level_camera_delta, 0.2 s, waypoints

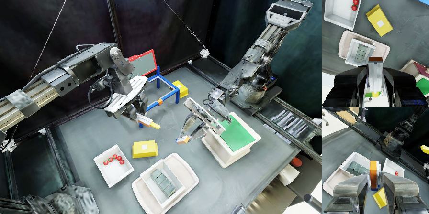R 73 483 281, -66 44 -60, -74 -47 48, 17. L -67 413 314, 22 97 -12, 49 0 87, 19. Camera 681, 0 76 65, 100 0 0

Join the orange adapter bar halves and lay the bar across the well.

R496492496509493519483 L500500500500500500481
